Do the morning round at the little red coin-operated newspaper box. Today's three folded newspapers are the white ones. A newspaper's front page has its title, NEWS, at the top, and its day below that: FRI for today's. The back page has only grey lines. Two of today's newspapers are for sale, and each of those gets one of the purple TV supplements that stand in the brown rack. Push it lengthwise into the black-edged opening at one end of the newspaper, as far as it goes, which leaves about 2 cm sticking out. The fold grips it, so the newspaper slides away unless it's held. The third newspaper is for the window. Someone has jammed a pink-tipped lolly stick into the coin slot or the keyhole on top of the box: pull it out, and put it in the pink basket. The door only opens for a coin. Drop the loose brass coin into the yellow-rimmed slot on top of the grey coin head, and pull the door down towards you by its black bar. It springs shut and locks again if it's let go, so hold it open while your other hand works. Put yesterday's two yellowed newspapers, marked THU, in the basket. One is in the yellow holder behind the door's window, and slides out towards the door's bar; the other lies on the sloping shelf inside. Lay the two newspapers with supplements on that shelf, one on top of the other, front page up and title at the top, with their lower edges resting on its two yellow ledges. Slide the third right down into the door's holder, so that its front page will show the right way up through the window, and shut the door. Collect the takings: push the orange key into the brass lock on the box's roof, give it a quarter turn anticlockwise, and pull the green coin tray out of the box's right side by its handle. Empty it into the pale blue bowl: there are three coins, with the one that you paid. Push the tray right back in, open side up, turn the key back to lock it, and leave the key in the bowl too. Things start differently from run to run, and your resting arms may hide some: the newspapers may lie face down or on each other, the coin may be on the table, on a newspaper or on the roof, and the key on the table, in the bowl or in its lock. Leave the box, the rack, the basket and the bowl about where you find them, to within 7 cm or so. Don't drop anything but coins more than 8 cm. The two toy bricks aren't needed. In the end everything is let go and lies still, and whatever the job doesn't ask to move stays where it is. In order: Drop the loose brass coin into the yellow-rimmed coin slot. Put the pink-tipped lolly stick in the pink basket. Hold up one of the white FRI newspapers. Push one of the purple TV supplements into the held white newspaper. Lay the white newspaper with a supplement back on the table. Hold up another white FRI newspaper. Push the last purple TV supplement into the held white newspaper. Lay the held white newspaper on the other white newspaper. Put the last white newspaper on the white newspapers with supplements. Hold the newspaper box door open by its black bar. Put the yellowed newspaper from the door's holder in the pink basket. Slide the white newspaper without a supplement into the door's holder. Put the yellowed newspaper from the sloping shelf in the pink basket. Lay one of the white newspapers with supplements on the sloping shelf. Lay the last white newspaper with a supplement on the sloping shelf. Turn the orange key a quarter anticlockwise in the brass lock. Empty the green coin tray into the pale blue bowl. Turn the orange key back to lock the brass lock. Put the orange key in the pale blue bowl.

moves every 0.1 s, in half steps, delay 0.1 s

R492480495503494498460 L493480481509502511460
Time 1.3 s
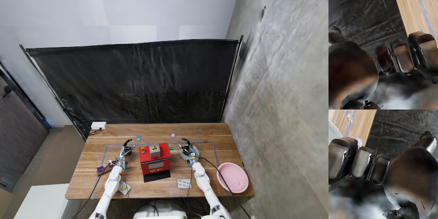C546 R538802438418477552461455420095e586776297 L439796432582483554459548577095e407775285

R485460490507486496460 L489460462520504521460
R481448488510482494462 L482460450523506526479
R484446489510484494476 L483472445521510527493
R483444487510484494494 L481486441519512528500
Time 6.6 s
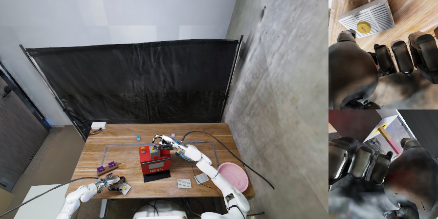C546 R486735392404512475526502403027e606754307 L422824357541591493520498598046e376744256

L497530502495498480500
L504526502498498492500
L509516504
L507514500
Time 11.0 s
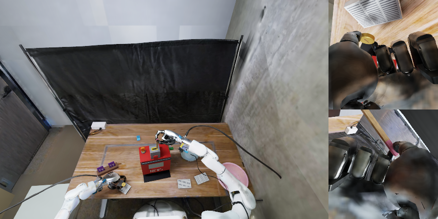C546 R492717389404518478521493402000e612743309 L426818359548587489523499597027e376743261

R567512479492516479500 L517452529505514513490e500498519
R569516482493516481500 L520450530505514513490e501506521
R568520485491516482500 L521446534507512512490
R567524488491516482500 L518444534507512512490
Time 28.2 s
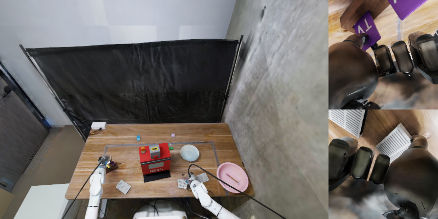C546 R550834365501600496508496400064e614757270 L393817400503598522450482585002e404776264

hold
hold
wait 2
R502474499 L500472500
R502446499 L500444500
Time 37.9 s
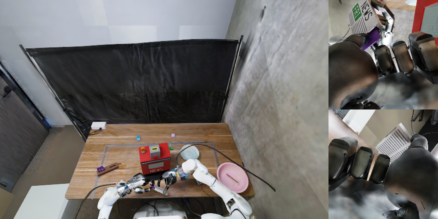C546 R501794341454543423544435438064e608755302 L485782342588546492533452581002e417782253

L502506499
L502504499
L502506499
L502506499
L500504500
L500504500
L500504500
L500504500
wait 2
L500502500498500501540
L500502500498500501540
R498498504 L502502496501502502540
R498496508 L507500491503504501540
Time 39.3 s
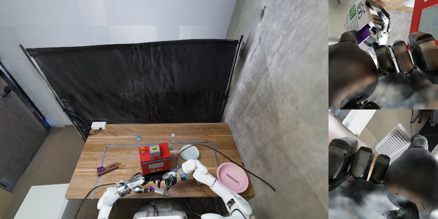C546 R502795339455543422544434439064e608755302 L484783343588546492532454583040e417782253

R496496509 L508498490503504501539
R498498508 L507494491502502499522
R502502503 L500488500502500496507
R502502503 L498492501
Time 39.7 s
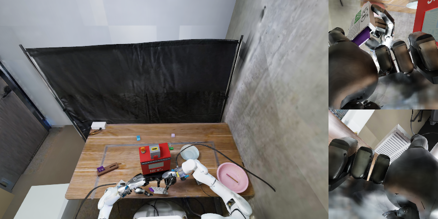C546 R501794340454543422544435438064e608755302 L486784342588547490534454582084e417782253

R502502503 L498494501
L499494503
hold
hold
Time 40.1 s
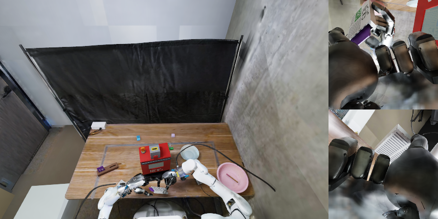C546 R501794340454543423544435438064e608755302 L486783342588547490534453582084e417782253

L485488502
L472478503
R515520493501508513490 L465476504
R528538488505518527490 L465476507
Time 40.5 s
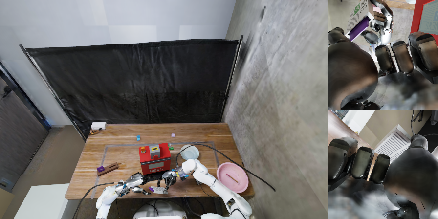C546 R501794341452543423545437437064e609755300 L482780342588546491533453582084e414781253

R539550479502524531490 L469472507490496503500
R537544473501522532490 L475470505481494504500
R533532473502522531490e526484407 L487470501478494502500
R530522475502524531490e517486415 L493472500475494501500
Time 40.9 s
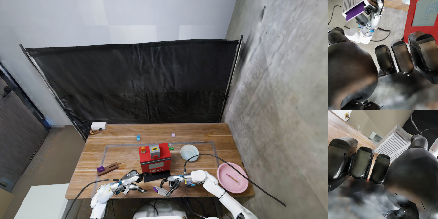C546 R507800338430531436548453426064e615755279 L476772345589545489530462587084e407777250

R525510476504524530490 L502474499475494501500e473476470
R519502477504524530490 L508476498477494500500
R512488481505524532490 L515478498476494498500
R509478483507526531490 L518480499476492498500
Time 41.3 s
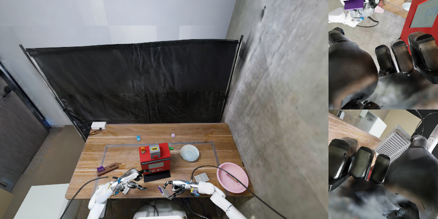C546 R510800336417519448544466417064e616754265 L477767346590542486526475593084e403773245

R503466486509526530490 L520482498477492500500
R501460486508526528490 L521482497477492497500
R494450490509528527490 L521484497477492497500
R489442493509528527490 L521488497477490497500
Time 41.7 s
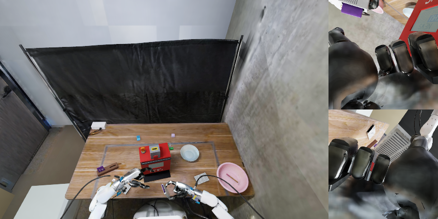C546 R510791335405503468531482407064e611758250 L481763346591538485519493598084e402771240

R484436496509528527490 L520488498477490497500
R482438501508528525490 L518490499477490497500
R486458499505518516490 L511492498487494498500
R486466504503516512490 L505496497
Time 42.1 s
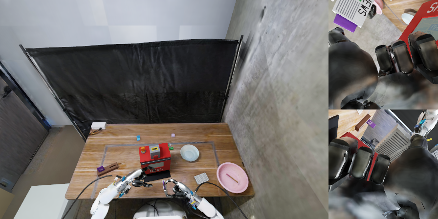C546 R508781335402490484517491402064e605760240 L484761346593535486513506599084e403770237

R486468511503520512490
R483468510503520512490
R486478504501512509490
R490488506501512509490
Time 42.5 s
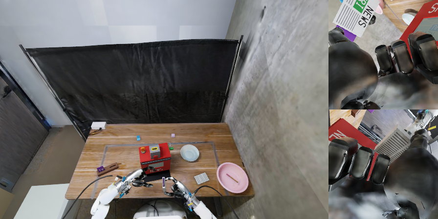C546 R505775338402483497504494400064e599762233 L484761346593534486513506599084e403770237

R490496511500512507490
R490496511497512507490
R491496512499510505490
R492494510500510507490
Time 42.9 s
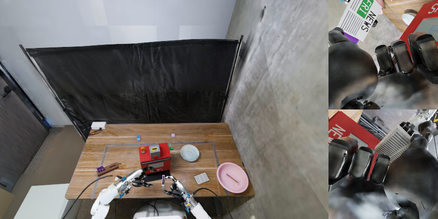C546 R504775340402480505496494400064e595764231 L484761346593534486513507599084e403770237

R490496511499510505490
R492496510499508505490
R495494503
R497496499
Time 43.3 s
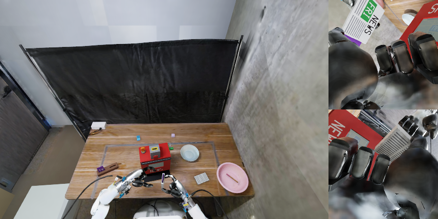C546 R503774343403477511491493401064e591766229 L484761346593534486513507599084e403770236

hold
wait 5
L517514497498500485500
L536526495497500472500
L543536490496502470500
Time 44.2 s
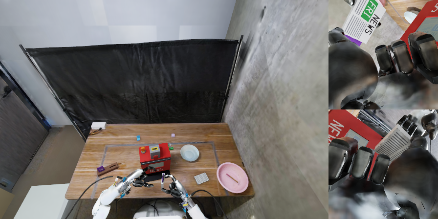C546 R503774342404476511490493401064e591766229 L486762346595528487512505599084e405771236

L540528490496502474500
L534522494498502480500
L521512497498502489500
L518504499
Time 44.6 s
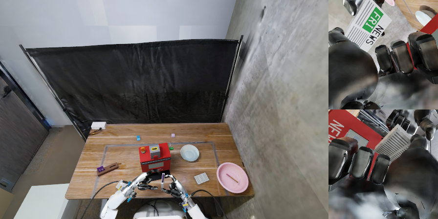C546 R503774342404476511490493401064e591766229 L493767345598512485514506599084e413775234

L518500499
L520500498
L518498499
L517498497
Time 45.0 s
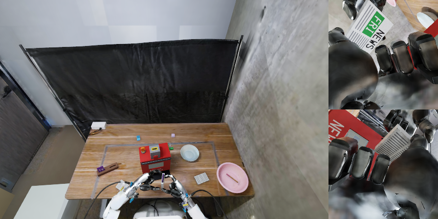C546 R503774342404476511490493401064e591766229 L496768344598511485514506599084e414776234

L517498497
L515500498
L509498499
L504498500
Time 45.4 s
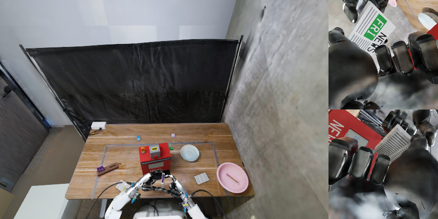C546 R503774342404476511490493401064e591766229 L499768344598511485514506599084e415776234

hold
hold
L501498502502500499460
L501498502502500499460
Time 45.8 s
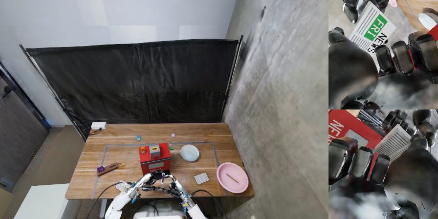C546 R503774342403476511491493401064e591766229 L499768344598511485514506599065e415776234

L502500499500500500460
L500500500500500500460
L500500500500500500460
hold
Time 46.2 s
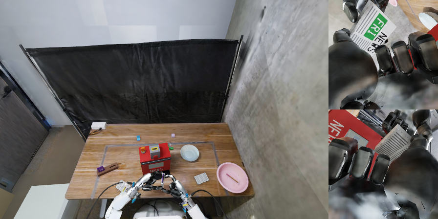C546 R503774342404476511490493401064e591766229 L499768344598511485514506599065e416776234

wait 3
R500502500500500500527
R500502500500500500527
R500500500500500500520
hold
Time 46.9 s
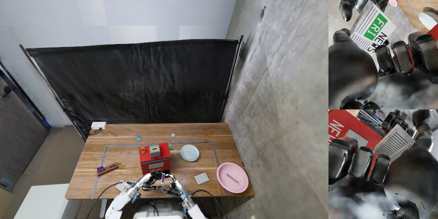C546 R503774342404476511490493401083e591766229 L499768344598511485514505599065e416776234

hold
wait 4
R527508498
R555514495
R569524498501498490500 L527510502504502514490
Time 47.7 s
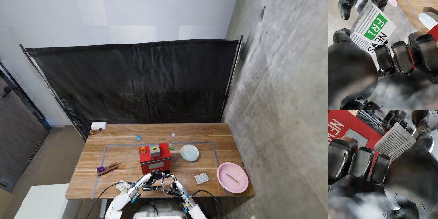C546 R506774342404475511491493401085e592765229 L499768344598511485514506599065e415777235

R569526503501498483500 L552520506510506529490
R567524511504496472500 L563516509512508532490
R564524518506492464500 L564514510514508531490
R564522525507490461500 L563518511513508534490
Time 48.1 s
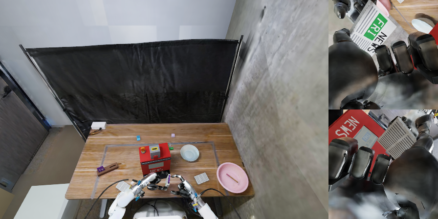C546 R520780343401492506494497400085e602758232 L510774346593534483517503599065e415779242

R562520526508492463500 L561520512513510534490
R563522527507492461500 L556520515513510534490
R562524526507492461500 L552524518513508534490
R561524529509492460500 L550526517513508534490
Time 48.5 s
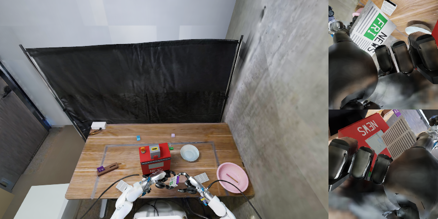C546 R531784348402518500501503400085e611752237 L520781350579558483521500598065e415782255

R560524530507492461500 L548528518513510534490
R561524531507492461500 L545530520512510535490
R561524531507492461500 L542532524512508535490
R561524531507492461500 L539534523513508534490
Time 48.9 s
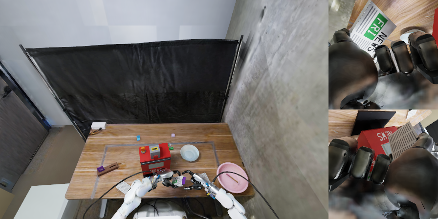C546 R541789352409541495507505400085e616747242 L527788353563576484526499597065e418783268

R560522534507492461500 L539538523512508535490e523494584
R558522535507492461500 L535542523512508535490e527492584
R558520535507492461500 L533542524512510535490
R558520535508492463500 L532546523510508536490
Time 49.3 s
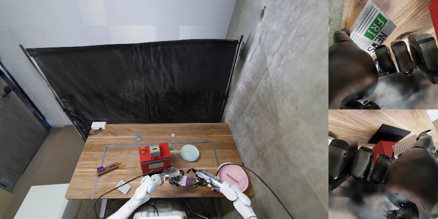C546 R552794358424564492516506401085e620742249 L533797358541591489531498595065e424782283

R557520536508492463500 L529546525513506537490
R556522534505492462500 L531548521513508537490
R553520534505492462500 L530552519510508536490
R553520534506492464500 L529554518510506536490
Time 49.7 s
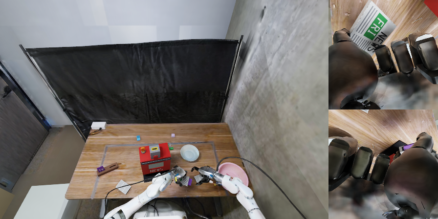C546 R563800364444583491523505403085e623738255 L538808363515599495535499594065e433780295

R553518534506492464500 L528556516513506537490
R555520533507492461500 L529560510511506533490
R550518533508492463500 L527562507509506530490e551480535
R528508520504496479500 L515540502504502519490e529484525
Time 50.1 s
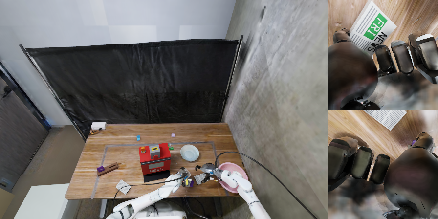C546 R574805370469595492530502405085e625734261 L544819366492600502539501592065e443777302

R524506516503496482500 L505534504502500508490
R531512516503496477500e499506514 L500536507
R529512518504496479500e497510514 L498540504
R514506515503498489500 L497530499
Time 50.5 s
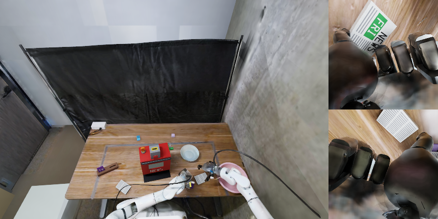C546 R580807373485599493533499406085e625733265 L545827366486599504539502592065e447776304

R513504511503498489500 L497522499
R518506510502498487500 L498516501
R514506508502498487500 L497514499
R514506508502498487500e496518505 L497512499
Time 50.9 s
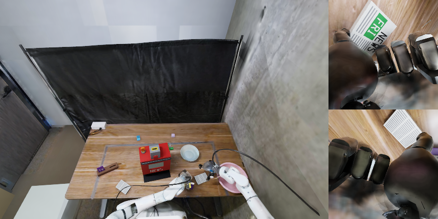C546 R584808376494600495535498406085e625733267 L545831366486599504539502592065e447777303

R511506507501496490500e493524504 L497512499
R506502510503496493500 L498512501
R511502510502498492500 L498512501
R509504504500500493500 L500508500
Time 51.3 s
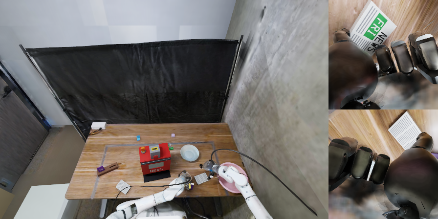C546 R586809377501600496536496407085e625735267 L545833366486599504539502592065e447777303

R504502502
Re497512499
Re497512499
hold
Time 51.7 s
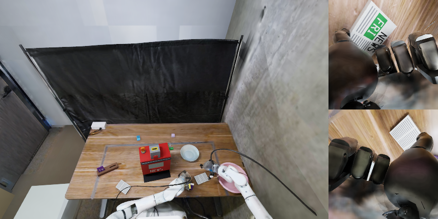C546 R587810377502600496536495407085e625736268 L545833366486599503539503592065e447777303

hold
hold
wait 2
R500528500 L498500501501500502526
R500556500 L498500501501500502526
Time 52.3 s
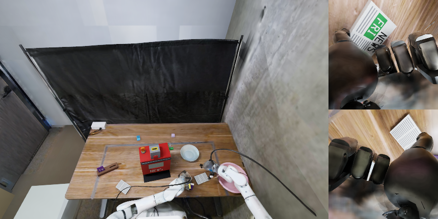C546 R587811378503600497536496407085e624737268 L545834366486599504539502592065e447777303

R501572497 L500500500500500500520
R499572498e489530509
R499570498e486536508 L498470501
R496568500 L498442501
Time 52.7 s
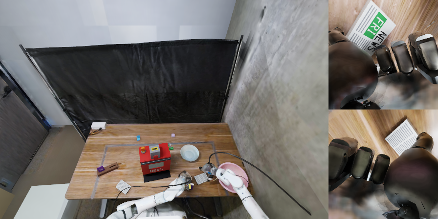C546 R587823378503600497536496407085e623740269 L545833366485599503539503592085e447777303

R497560499 L495424503
R499554498 L488426503
R500532500 L462452495500496496500
R500512500 L441472491499494494500
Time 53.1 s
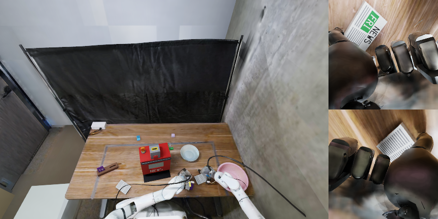C546 R587834377503600496536496407085e622744271 L543821365486599503538503592085e444776305

L429490482494492494500e432506487
L431492478494492494500e432504485
L430488481497492495500
L434490479496492493500
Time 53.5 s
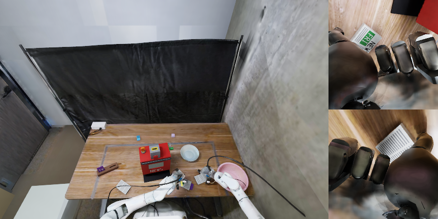C546 R586835378502600496536496407085e621745271 L529818362490599500534504594085e432777302

Re496512498 L433492477496492493500
Re496512498 L431492478496490493500
L432490480496490493500
L432490480496490493500e430484472
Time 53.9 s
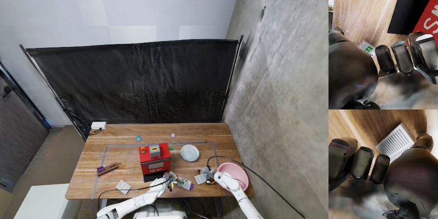C546 R586835378502600496536496407085e621746271 L514816357495600496527506596085e417776295

L430490481498490492500e426478470
L430490481499490494500
L429492479499490494500
L430492481498488492500
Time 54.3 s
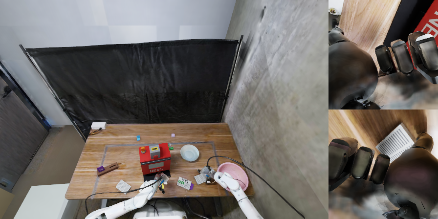C546 R586835378502600496536496407085e621746271 L502815354499600494521506597085e405773289

L429492482498486492500
L429492482500486493500
L427492483500486493500
L427494483499486494500e434440456
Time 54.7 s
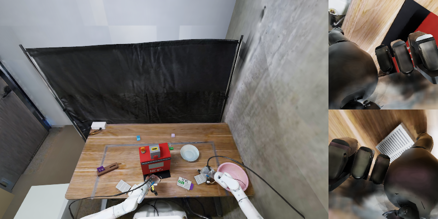C546 R586835378502600496536496407085e621746271 L488813351506600493513506599085e392766279

L427494490501486495500
L428492492501486495500
L424494494501484495500
L423492500504484495500
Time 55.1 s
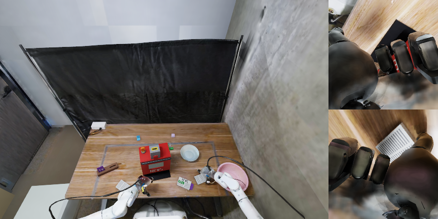C546 R586835378502600496536496407085e621746271 L472812348513599493501506600085e379750270

L423492504506484499500
L425492507506484499500e474426460
L427494511504486500500e483434459
L424496513504486500500
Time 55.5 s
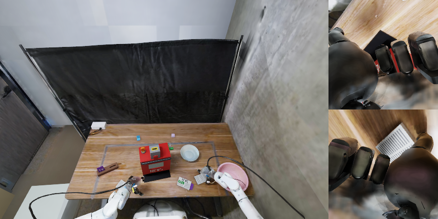C546 R586835378502600496536496407085e621746271 L458811350517599498490503599085e373736263

L424496517505486501500
L426496516504486502500e509512425
L429498517503486501500e514534419
L430498519503486498500
